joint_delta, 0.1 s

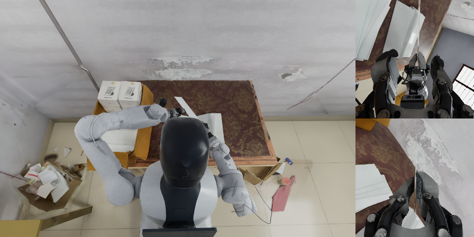R joints 79 61 -96 -130 -112 -16 4, 427 -132 217, 85 53 0, 35 -57 74, 1. L joints 136 59 -144 -111 -119 16 5, 446 -32 276, 39 -63 -67, 36 -57 74, 51. Camera -110 22 1267, 47 -3 -88, -2 -100 2

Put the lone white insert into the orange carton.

R501499499503502500498499 L516521497519500490504495
